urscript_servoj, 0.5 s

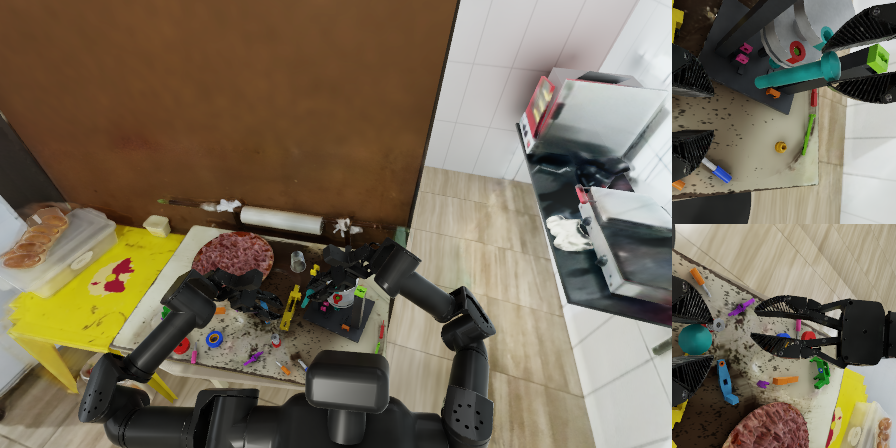R joints -72 -24 51 -112 -33 65 59, 409 108 315, -10 74 -67, 98 18 5, 26. L joints -16 74 -2 -127 30 36 -76, 371 220 254, 4 -66 -75, -100 2 -7, 28. Camera -121 26 1207, 68 1 -73, 4 -100 2
servoj([-1.2516, -0.4266, 0.8847, -1.9483, -0.5773, 1.1275, 1.0316]) # right
rq_move(192) # right
servoj([-0.2782, 1.2854, -0.0408, -2.2184, 0.5323, 0.6285, -1.3210]) # left
rq_move(187) # left

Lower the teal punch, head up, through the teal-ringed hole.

servoj([-1.5709, -0.4396, 1.0916, -1.6880, -0.4756, 1.0342, 1.3427]) # right
rq_move(255) # right
rq_move(185) # left
